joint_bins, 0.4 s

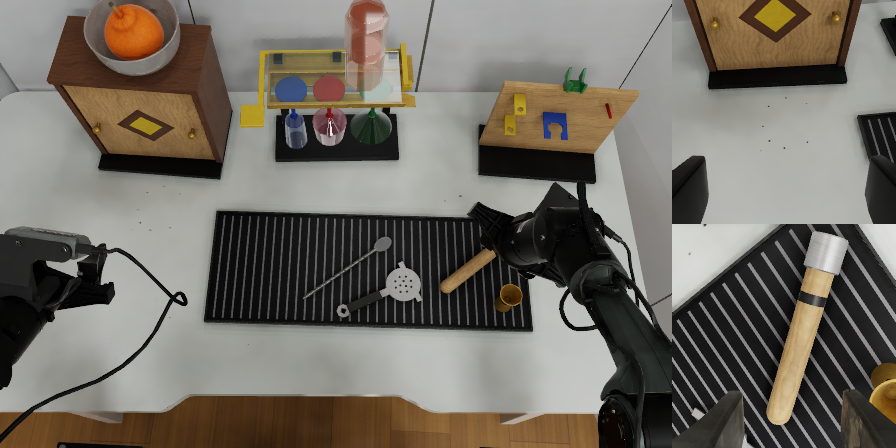R joints 2 88 -53 3 42 38, 322 -286 141, 27 7 -96, -58 -78 -22, 42. L joints 12 49 -29 -34 24 43, 275 305 257, 81 -10 -57, -13 -99 -2, 69. Camera -2 -38 1001, 39 0 -92, 0 -100 0

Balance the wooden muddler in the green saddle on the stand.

149 169 105 93 141 210 107 128 128 128 128 128 128 178
